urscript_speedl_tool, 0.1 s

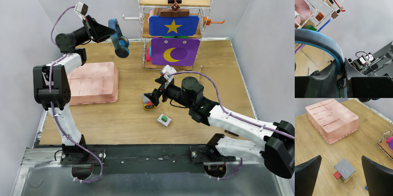R 4 638 410, -82 13 56, 56 -2 83, 80. L -157 490 596, 92 -30 24, -9 -78 -62, 12. Camera 861, -2 87 49, 100 2 0

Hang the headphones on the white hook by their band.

speedl(in_tool([-0.070, -0.019, -0.007, -0.31, -0.08, 0.04]), a=5) # right
rq_move(5) # right
speedl(in_tool([0.069, -0.068, -0.041, 0.05, -0.02, 0.14]), a=5) # left
rq_move(255) # left
